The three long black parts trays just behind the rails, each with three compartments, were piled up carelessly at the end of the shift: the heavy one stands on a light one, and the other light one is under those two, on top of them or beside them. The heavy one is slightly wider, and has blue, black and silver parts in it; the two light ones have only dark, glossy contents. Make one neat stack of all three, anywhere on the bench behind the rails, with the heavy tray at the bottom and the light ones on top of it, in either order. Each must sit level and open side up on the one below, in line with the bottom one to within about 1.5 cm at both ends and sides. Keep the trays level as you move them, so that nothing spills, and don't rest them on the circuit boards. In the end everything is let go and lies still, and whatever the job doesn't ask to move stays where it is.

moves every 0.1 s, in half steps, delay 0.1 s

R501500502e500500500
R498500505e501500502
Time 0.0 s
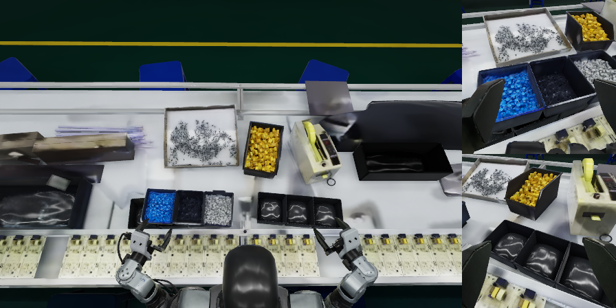C563 R580728295460530586591506541082e573735228 L444729294535526590594496465082e456740231

R497498512503502501500e502500504
R496496520504502505500e502500508
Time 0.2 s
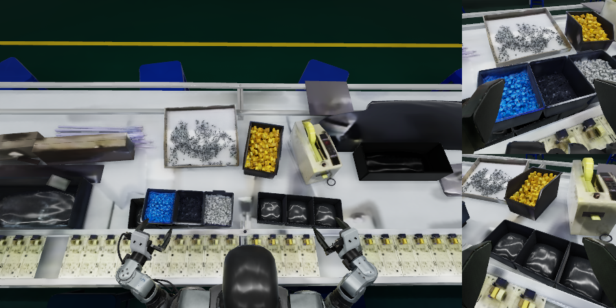C563 R580728296460530587591506540082e573735228 L444729294535526590594496465082e456740231

R491494527505502506500e503500510
R489494532506502508500e503498512
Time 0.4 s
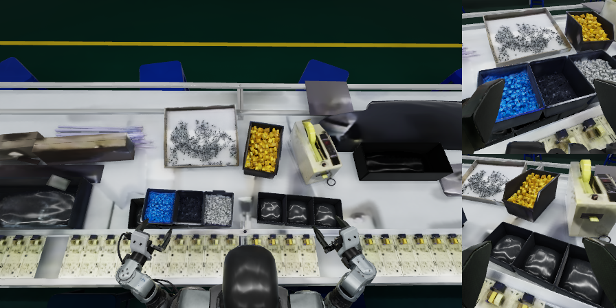C563 R580728298461528588592507539082e573735228 L444729294535526590594496465082e456740231

R487494537504502509500e504498513
R484494541504504509500e506498517
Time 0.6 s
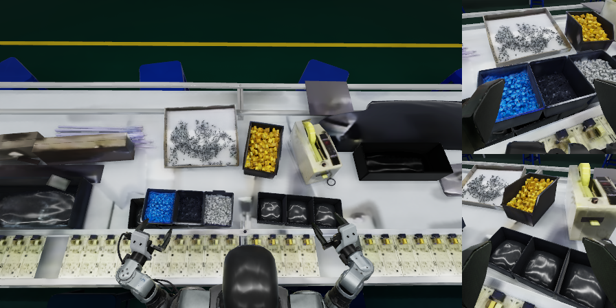C563 R579727301462526589592508538082e573735230 L444729294535526590594496465082e456740231

R481496544503506510500e506498517
R478500546502506513500e504498518
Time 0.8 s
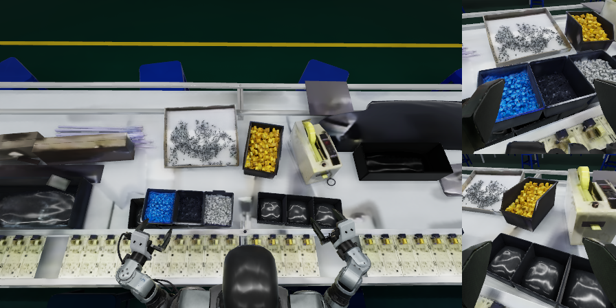C563 R578727305463524590593510535082e573735231 L444729294535526590594496465082e456740231

R476502547502506513500e505498520
R474504548500506513500e505496520
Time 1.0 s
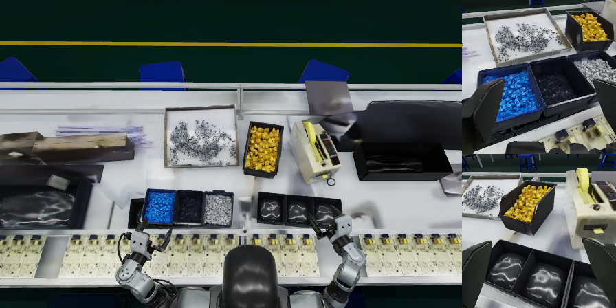C563 R576728309465523591593513533082e574734233 L444729294535526590594496465082e456740231

R470506548497508512500e506496522
R468510549494508512500e505496524
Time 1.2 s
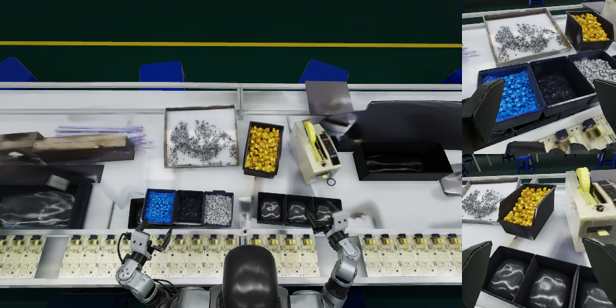C563 R574728313467522592594516530082e574734234 L444729294535526590594496465082e456740231

R466516545490508511500e505496524
R466522541487510511500e506494526
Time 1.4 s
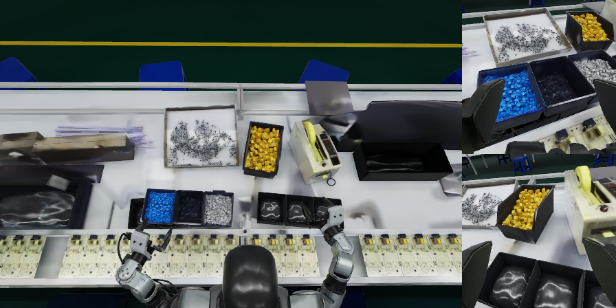C563 R572730317469524592594520526082e574734236 L444729294535526590594496465082e456740231

R464526535485510510500e505494524
R462530532482510509500e503494525
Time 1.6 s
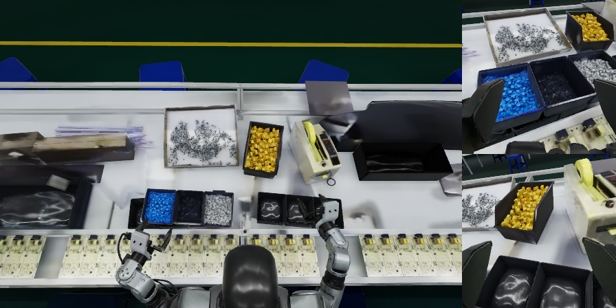C563 R569733321472527592595523522082e575733239 L444729294535526590594496465082e456740231

R462534527480510505500e504492527
R463538520477510502500e503492525
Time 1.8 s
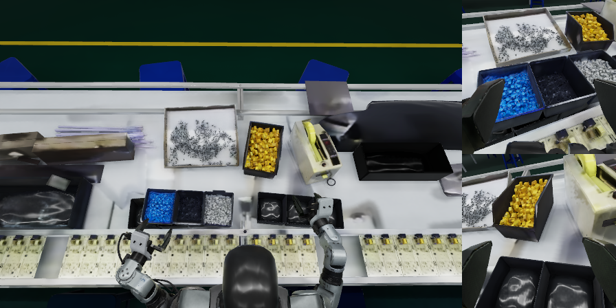C563 R567735322474531592595525518082e575733240 L444729294535526590594496465082e456740231

R465540515475510499500e503492525
R467542509474508497500e503492525
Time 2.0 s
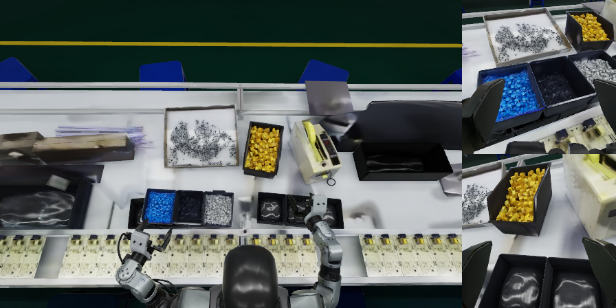C563 R563739324479539589596526511082e575732243 L444729294535526590594496465082e456740231

R469544504475508494500e502492523
R472544498473508491500e501492521
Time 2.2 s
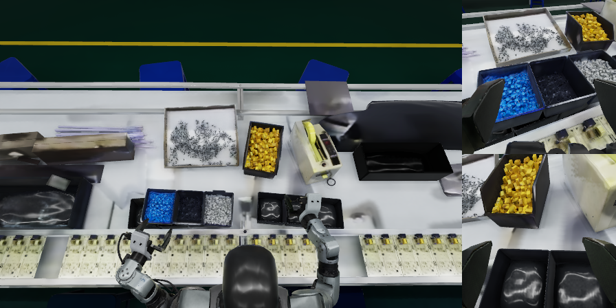C563 R561744325482547586597525506082e575732245 L444729294535526590594496465082e456740231

R477542493474508488500e501490521
R481540489473508486500e503490521
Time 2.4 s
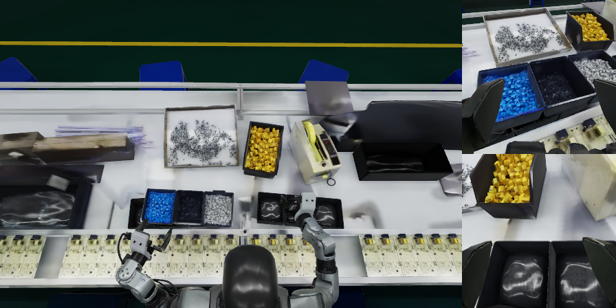C563 R559747324485553584597523503082e575731246 L444729294535526590594496465082e456740231

R486538485474508483500e502490519
R490534483476506483500e502492519
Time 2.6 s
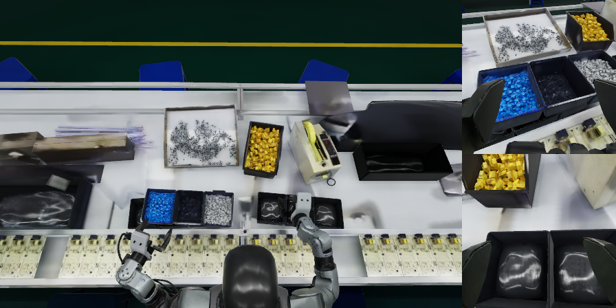C563 R558751323490560579598518498082e576731248 L444729294535526590594496465082e456740231

R493530481478504482500e502492517
R498526481481504483500e501492515
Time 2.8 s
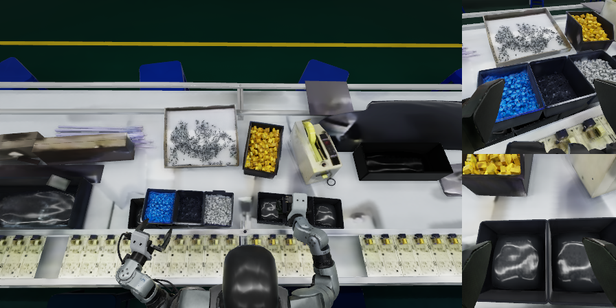C563 R557754321495566575599512496082e576730249 L444729294535526590594496465082e456740231

R500520482482504482500e501492515
R503516483485504483500e501492515
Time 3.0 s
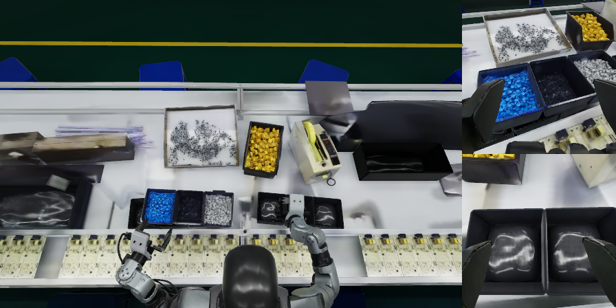C563 R557758318501572569600505493082e576729250 L444729294535526590594496465082e456740231

R504510485488502484500e502492514
R504508489489502485500e502494513
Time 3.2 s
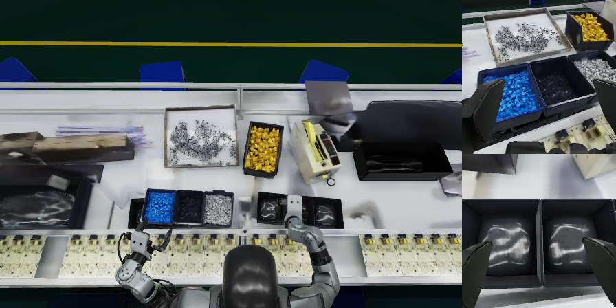C563 R558759316506575566600499492082e576729251 L444729294535526590594496465082e456740231

R504502494492500488500e499494512
R503500496494500492500e500496509
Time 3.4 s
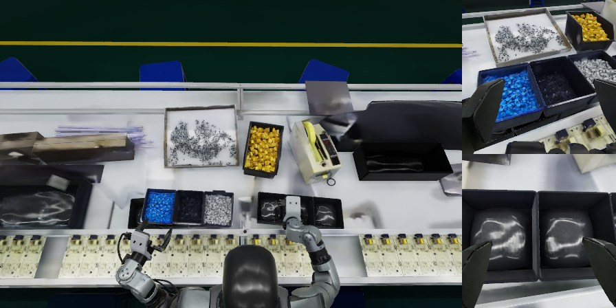C563 R558760316508576564600496492082e576729252 L444729294535526590594496465082e456740231

R504496498e501496506
R502494504e501496506
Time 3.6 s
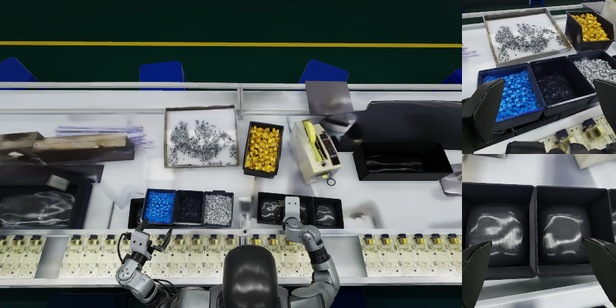C563 R558761315510578562599493492082e576729252 L444729294535526590594496465082e456740231

R501492506
R501492506
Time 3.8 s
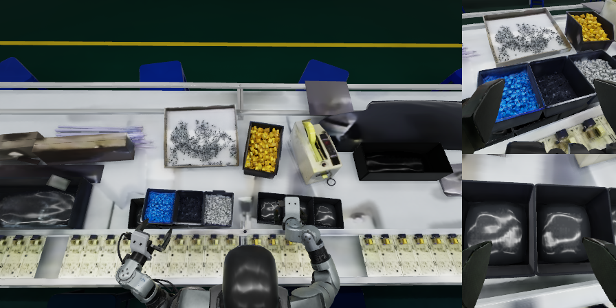C563 R558761314511578562599492492082e576728252 L444729294535526590594496465082e456740231

R501490506
R501490506
R501492506
R500494504
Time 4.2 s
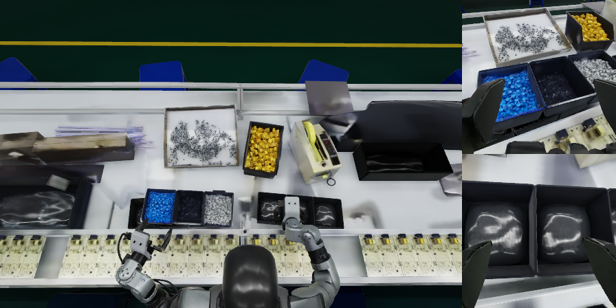C563 R558761315510578562599493493082e576728252 L444729294535526590594496465082e456740231

R502494504
hold
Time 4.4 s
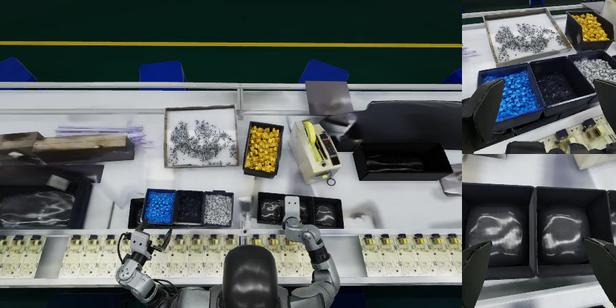C563 R558760315511577562599493492082e576728253 L444729294535526590594496465082e456740231

hold
hold
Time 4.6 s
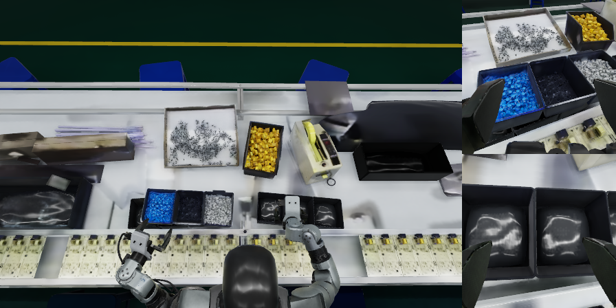C563 R558760315510577563599493492082e576728253 L444729294535526590594496465082e456740231

hold
R501514502500500500460 L503502501498508505500
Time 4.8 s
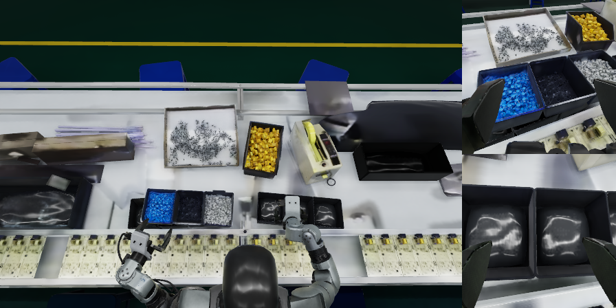C563 R558760315510577563599493492082e576728253 L444729294535526590594496465082e456740231

R503528505500502500460 L508504503494516512500
R504550509499502498465 L514508507489532523490
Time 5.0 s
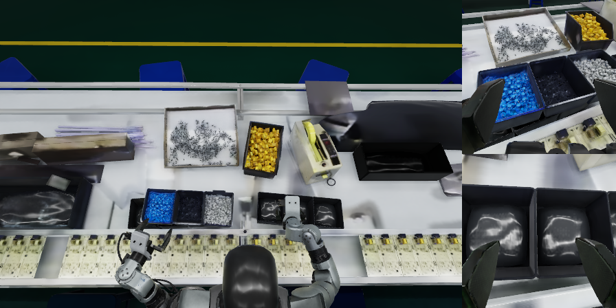C563 R559761316510577563599493492049e576728253 L444729294538528588592498461082e454739231

R504566509499502498484 L521512508486544531490e443456487
R503566505499500498494 L522516509482552537487e435446489
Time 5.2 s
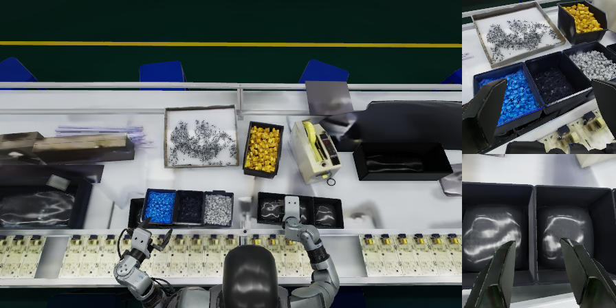C563 R559766317511578562599493492034e575729252 L445729295545536582587505451073e450736230

R502560504 L531516509483558535491
R500552500 L530514512483558535488
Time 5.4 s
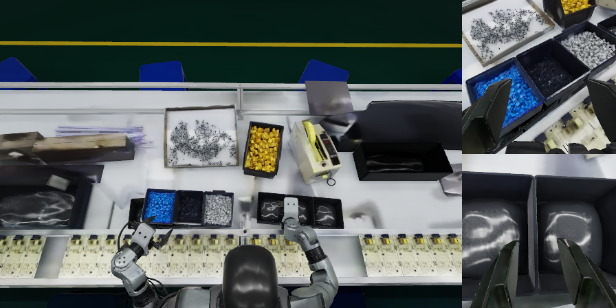C563 R559770317511578562599493491034e575730252 L447730295551544574579510440067e445732229

R499546498 L527516509482556535492
R499530498501500497467 L521518508482556537488e454432529
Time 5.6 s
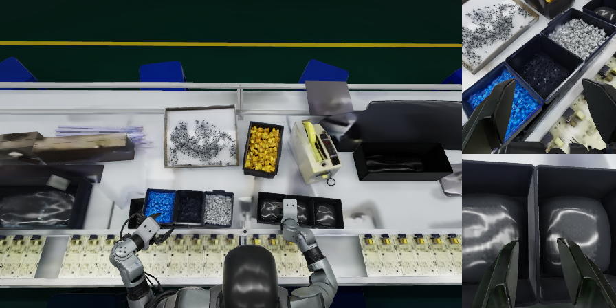C563 R559774317511578562599493491033e574730251 L449731296558553562565515426059e441727232

R497516499502500499467 L519520507481554538492e459426531
R497492499500498500482 L523518507482556535488
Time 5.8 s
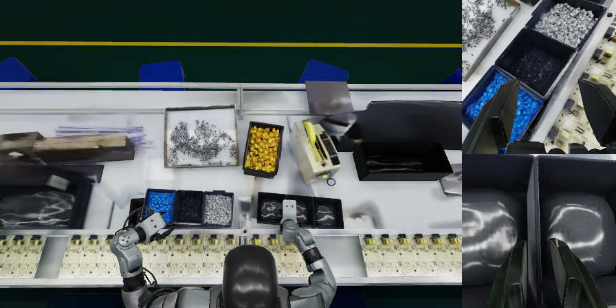C563 R559776317511577563599493491006e573731251 L451733297559567544545517412050e436720236

R500476500499498498495 L524514508482554533492
R499448503499494498495 L520518506482554535489
